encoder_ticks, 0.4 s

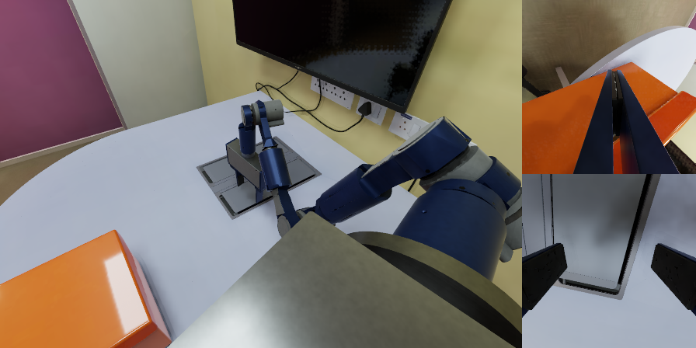R joints -64 92 115 -101 -16 117 62, 522 -422 59, 9 -7 -99, -99 4 -9, 86. L joints -112 -90 62 -110 -30 112 -62, 533 429 99, 47 -44 -76, 81 -13 57, 0. Torso joints 471. Base. Head -45 42. Camera 95 -41 671, 51 -52 -69, -72 -70 0
1319,3092,3353,899,1871,3377,2756,86,779,1026,2748,791,1703,3326,1337,0,471,0,0,2048,1538,2527

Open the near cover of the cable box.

1338,3090,3442,951,1868,3343,2836,86,779,1026,2748,791,1703,3326,1337,0,471,0,0,2048,1538,2527
